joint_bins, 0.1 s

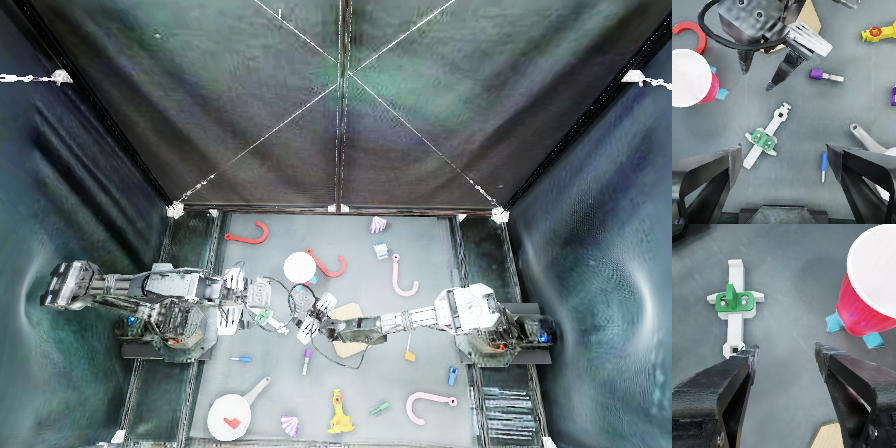R joints 5 26 1 -58 35 83, 45 117 109, 43 62 -66, 82 -58 -2, 41. L joints -4 -34 20 3 79 -5, -2 213 294, 1 -38 -92, -100 -2 -1, 61. Camera -219 16 1240, 44 -1 -90, 1 -100 1

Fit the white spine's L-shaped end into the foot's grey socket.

129 134 122 130 129 128 167 128 128 128 128 128 128 255
